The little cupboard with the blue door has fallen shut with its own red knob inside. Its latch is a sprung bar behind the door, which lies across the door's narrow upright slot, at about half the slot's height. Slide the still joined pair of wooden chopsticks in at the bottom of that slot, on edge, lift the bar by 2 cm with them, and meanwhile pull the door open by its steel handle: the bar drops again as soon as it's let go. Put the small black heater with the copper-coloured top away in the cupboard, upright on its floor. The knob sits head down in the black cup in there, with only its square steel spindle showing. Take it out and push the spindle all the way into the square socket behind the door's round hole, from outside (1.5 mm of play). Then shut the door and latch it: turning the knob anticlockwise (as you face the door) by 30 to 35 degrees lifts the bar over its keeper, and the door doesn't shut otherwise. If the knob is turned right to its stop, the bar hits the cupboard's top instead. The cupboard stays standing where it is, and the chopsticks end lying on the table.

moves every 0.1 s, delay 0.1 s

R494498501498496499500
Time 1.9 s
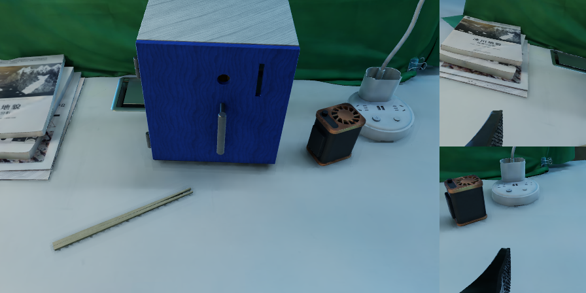C546 R584587299509523597599502490100 L427585299492518598597477512100

R488496503496493498500
R478492505493487497493
R472489507491483495493
R467488508490480495492
R465489509490480494495
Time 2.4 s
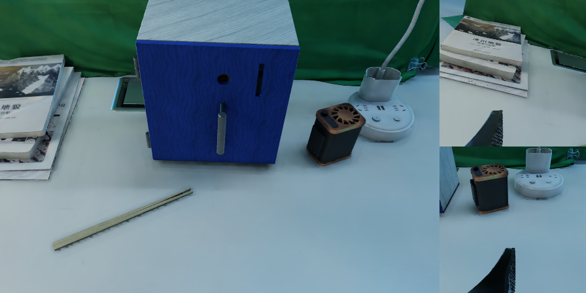C546 R577585300496531595600499505092 L427585299492518598597477512100

R463490510490479494493
R461490511491479494495
R460491513491479494493
R458492514491480494495
R457493515492480494493
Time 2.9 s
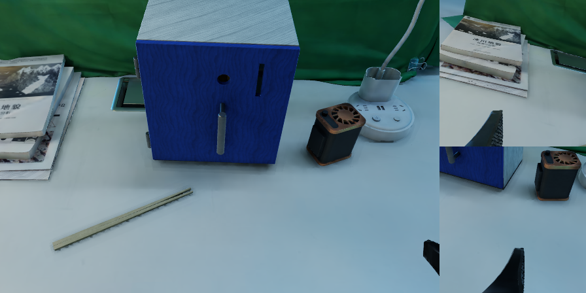C546 R560582304471546584593493536081 L427585299492518598597477512100

R457493515493480495495
R468495511495485497500
R467496511496486497495
R463498512495485497495
R465498512496486496500
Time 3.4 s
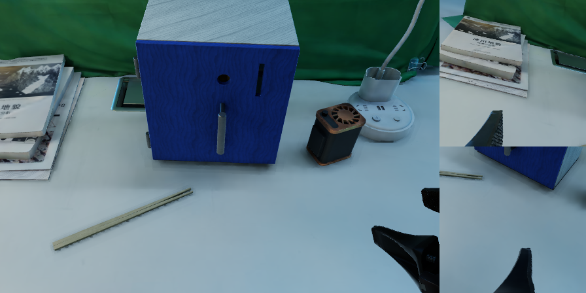C546 R545580309455556570581493558073 L427585299492518598597477512100

R463499512496486496495
R461501512496486496495
R460502512496486496500
R459503512496485497495
R458505512496485497495
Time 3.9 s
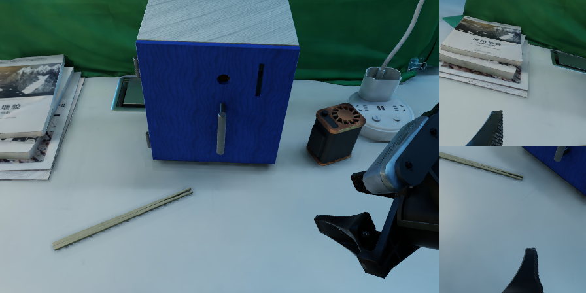C546 R529582313446564556567493574066 L427585299492518598597477512100

R457505512496484497500
R470503508498489498500
R470505508498489499495
R466506509498488499495
R459508511498486498500
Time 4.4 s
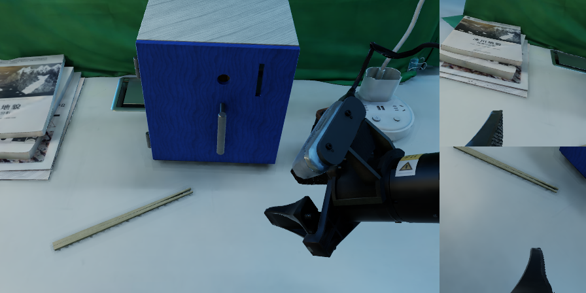C546 R515585317440568542553494585060 L427585299492518598597477512100

R469505508498490499500
R469506508498490499495
R466508509498488500495
R459510510498486500500
R470507506499489500500
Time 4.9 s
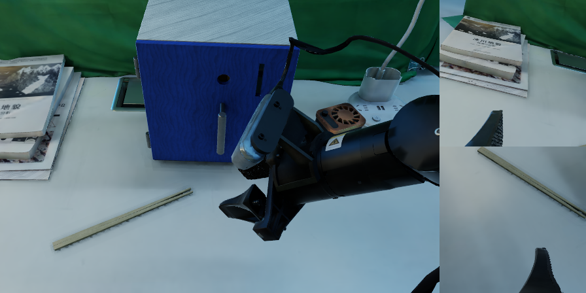C546 R501589322436570530539496592054 L427585299492518598597477512100

R469508506499489501495
R466509507499487501495
R460512509498485501500
R471508506499489501500
R471510505499489502495
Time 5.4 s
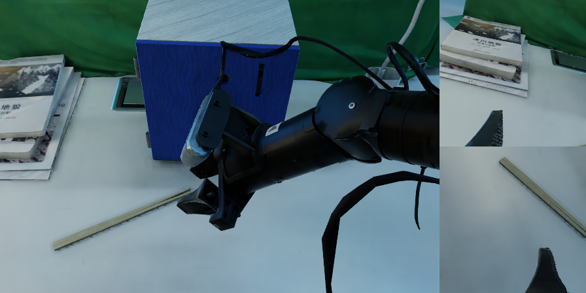C546 R487594325432571518523498597050 L427585299492518598597477512100

R467511506499487502495
R460514508499485503500
R471510503499489502500
R471511502499488503495
R468512504499487503495
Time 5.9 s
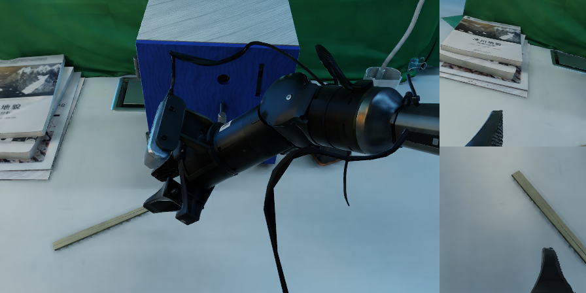C546 R475600329428569507508499600044 L427585299492518598597477512100

R462515507499484504500
R473511503499488503500
R476513501499489503495
R477514501500490503495
R476514501500490504500
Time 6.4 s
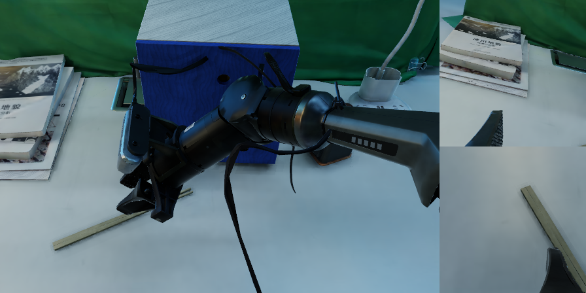C546 R463607331426567495492500600038 L427585299492518598597477512100

R479514500499491503500
R483510499499492503500
R489508499499495503500
R494507498500496502500
R496506498
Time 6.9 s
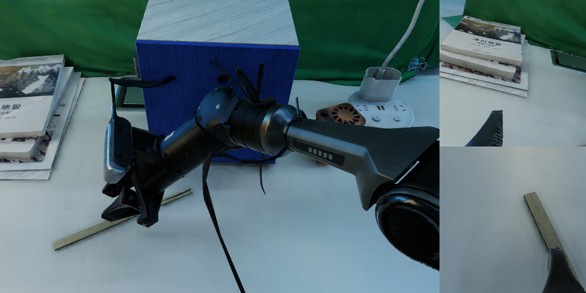C546 R457614332425565487483500599037 L427585299492518598597477512100

R497505499
R496505499
R496505499
R496504500
R497502500
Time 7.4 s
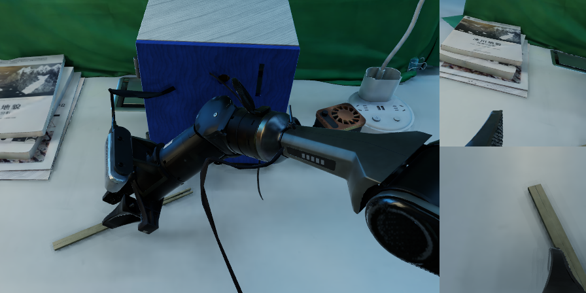C546 R456617332426565486481500598037 L427585299492518598597477512100

R497499501
R498497501
R498497501
R498498501
R498497501
R498498501
R499498501
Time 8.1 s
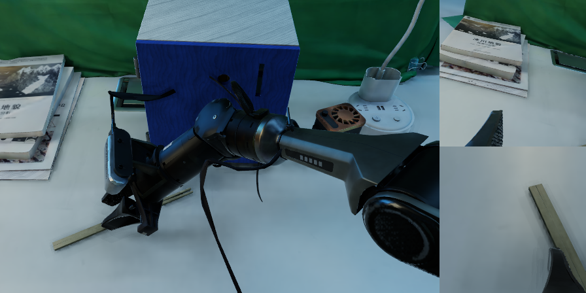C546 R456618332425565486481500598037 L427585299492518598597477512100

hold
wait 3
R501506501
R501511502
R502515502
R502516503
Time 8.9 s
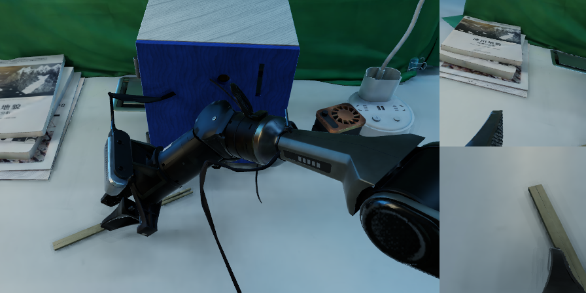C546 R456619332425564485481499598037 L427585299492518598597477512100

R503513503
R503512502
R504511502
R504509502
R504510501
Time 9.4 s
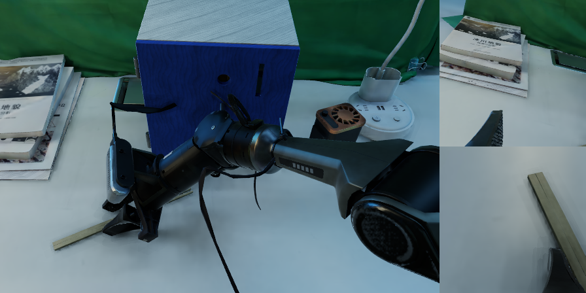C546 R455623332424564486480499598037 L427585299492518598597477512100

R504511501
R504510501
R503507501
R504507501
R504507500498500498463
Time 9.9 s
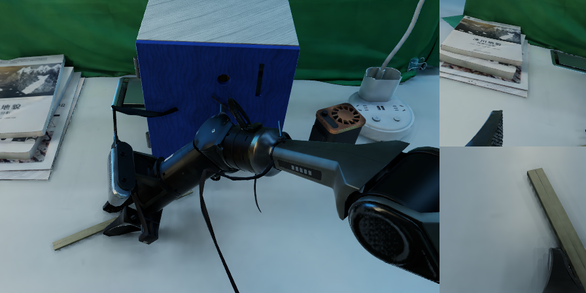C546 R455624332424563486481499598037 L427585299492518598597477512100

R504507501499500498463
R504507501499500498479
R504506500499500498489
R504506500499500498489
R504505501499500498489
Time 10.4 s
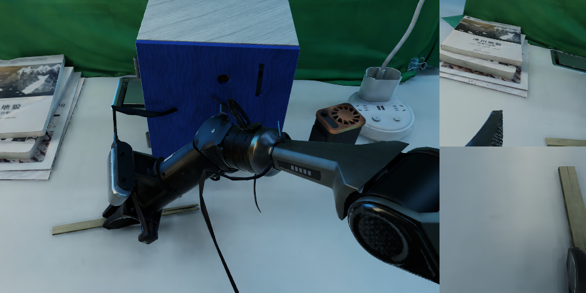C546 R455625332424563486481499598012 L427585299492518598597477512100

R504505501
R503504500
R503504500
R502504500
R502504500
R502504500
R502503500
R502503500
R502491500500501500490
R502478499499502500490
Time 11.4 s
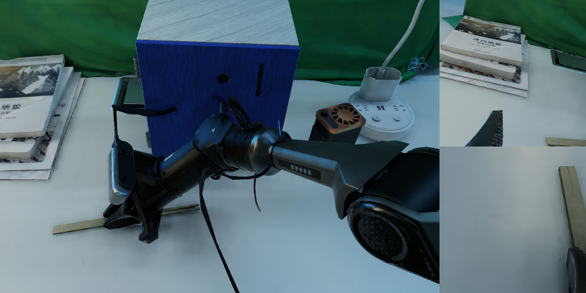C546 R455625332424563485481500598012 L427585299492518598597477512100

R501465498497509499490
R498453497494515500490
R494446496493520502490
R489441494494522504490
R489441493494522504490
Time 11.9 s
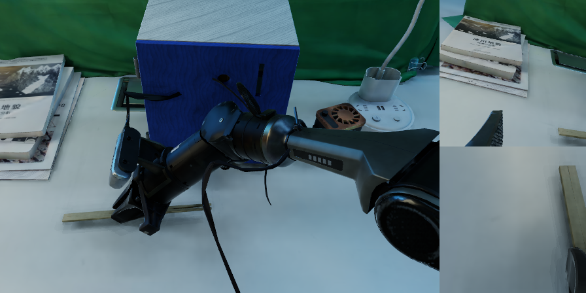C546 R460618333427568492498509600012 L427585299492518598597477512100

R490443490494522505490
R492445490494522506490
R493446490494522507490
R496447491494523508490
R498448491494523510490
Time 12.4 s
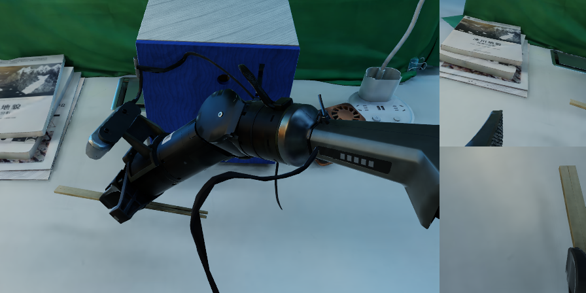C546 R459605330428569508529519594012 L427585299492518598597477512100

R500450490494522511490
R501452490494522512490
R503455490494522513490
R504456490495521514490
R506458489495521516490
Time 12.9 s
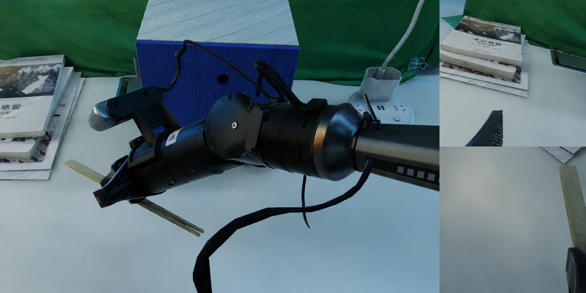C546 R463595328429566525556532576012 L427585299492518598597477512100

R507459489495520517490
R508461489495520518490
R508462489495519519490
R509464489496518520490
R510465488496518520490
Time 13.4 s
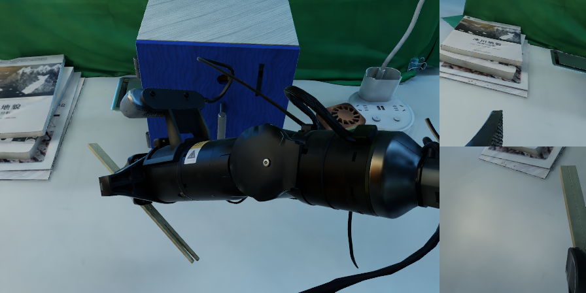C546 R468588325429558540570547554012 L427585299492518598597477512100

R511467489495518521490 L506499506499504501495
R513468490494518522490 L513498511498508502495
R514470492495517522490 L523496520498513504489
R515471493496516522490 L531493525499517505491
R510473494498511518490 L528490522501515505495
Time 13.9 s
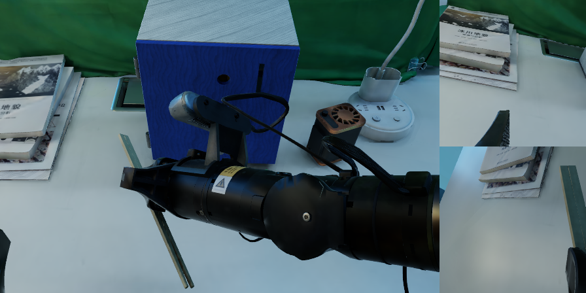C546 R476584322431548553569566530012 L431587303501524597598479504090

R511473496499510517490 L529488523502514505490
R512474497499510517490 L532490526501514505490
R513475497499510517490 L532490526501514504495
R514475498499509517490 L534491527502514504490
R515476498499509517490 L535493527502514503490
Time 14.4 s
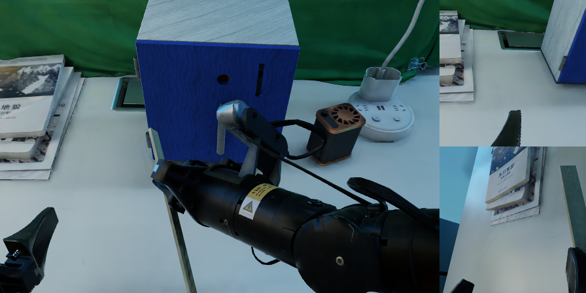C546 R482583322433540562561578516012 L443586312520527594598485484076

R516476499499509518490 L538495528501514504495
R511477500501506514490 L529494520502511502500
R512477501501506515490 L529496520502510502490
R515478502500506516490 L532498522502511503490
R519478503499507518490 L538499525502512503495
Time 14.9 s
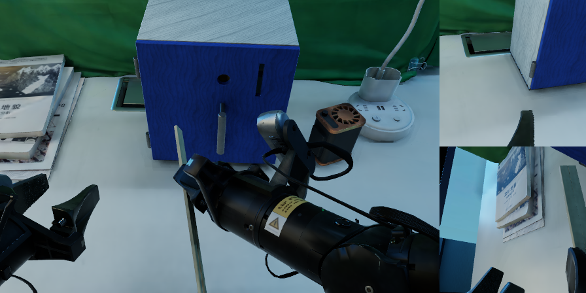C546 R488582322434534567550586506012 L455586321533530590594489469062

R513478502500505515490 L528497518502509502500
R514478503501505515490 L529498518503509502490
R516479504500505516490 L533501520502510503490
R520480504500505518490 L539501524503512503495
R514479503501504515490 L529499517503509502500
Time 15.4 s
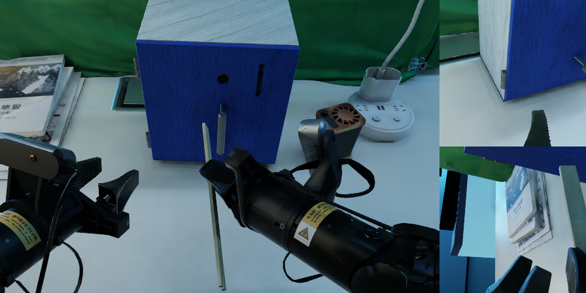C546 R496582324435528571537593497012 L467589330543533584590492457050

R514479503501503515490 L530500516503509502491
R516479504500504517490 L533502518503510502491
R520481505499504519490 L539504522503511503495
R514480503501503515490 L530501516503509502500
R514480505502503515490 L529502515503508501492
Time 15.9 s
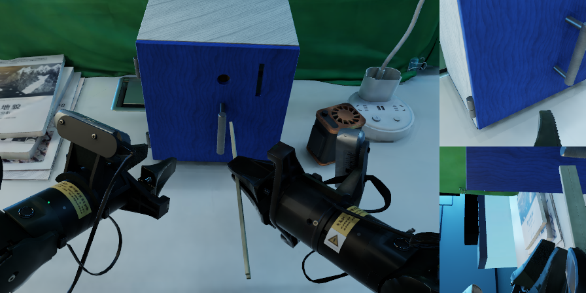C546 R504583326436522574521597490012 L479591338552534578584496446042

R514480507502503514490 L528503516503507501492
R515481508502503515490 L529503517503507501500
R513483507502503513490 L526502514503506501500
R510484505502502511490 L522500511502505501500
R506486508503501508490 L517500510502504500500
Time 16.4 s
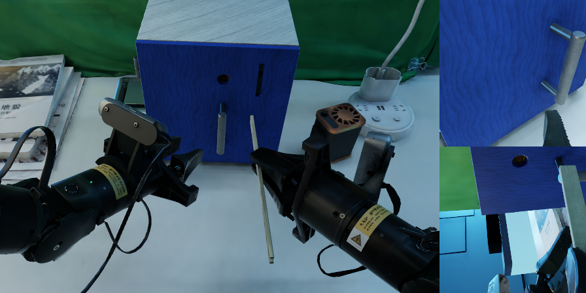C546 R510581329437514576507599487012 L489594344557534575580499439034

R502486510503501506490 L514500509502502500500
R500486510503501504490 L512502507
R498484510504501504490 L511501506
R498483511504500504490 L509499507
R498484511504500504490 L509499508
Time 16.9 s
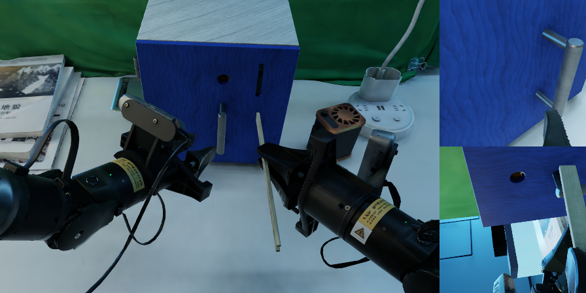C546 R512582333437514577504599485012 L493595347559534573578500437034

R498483510504500504490 L508499508
R498482507505501504490 L506499505
R497482504505501504490 L505499503
R497482503505501504490 L504498502
R497481503505501504490 L504497501
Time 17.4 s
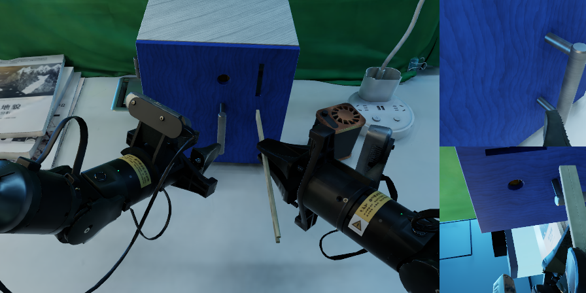C546 R512583335437514576503599484012 L494596349559534573578500437034

R497481502505501504490 L503497501
R498481502505501504490 L503497501
R498483501504500503490 L503498501
R499487501503500502490 L502498501
R500491500
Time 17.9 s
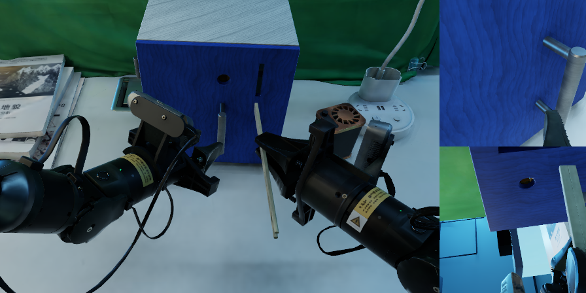C546 R511580336437511577501599487012 L495596349559533574578500437034

R500496500
hold
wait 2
R501500503
R502501505
R504501508
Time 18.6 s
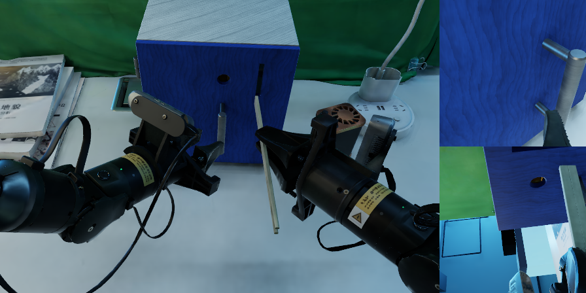C546 R511578336437509577500599489012 L495595349559533574578500437034

R504501509
R502503506
R502505506
R502507506
R501508505
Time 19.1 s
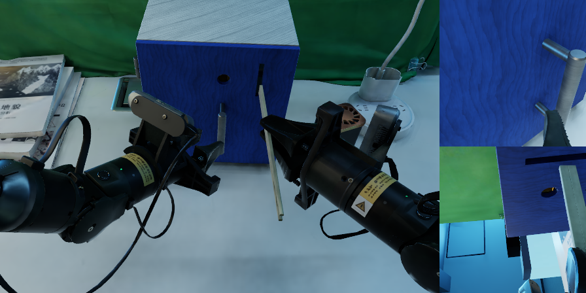C546 R513576339437506578499600491012 L495595349559533574578500437034

R500508503
R500509502
R500509502
R501509504
R500509506
R500508508
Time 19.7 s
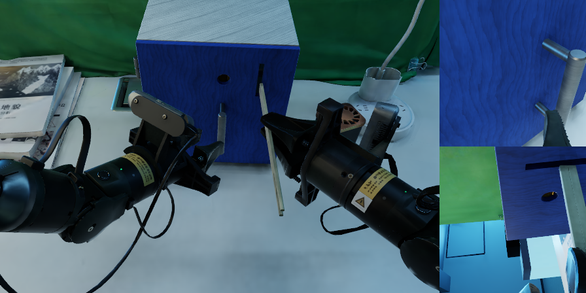C546 R513576340437507577499600490012 L495595349559533574578500437034

R500507508
R500507509
R500507509
R500507507
R500506507
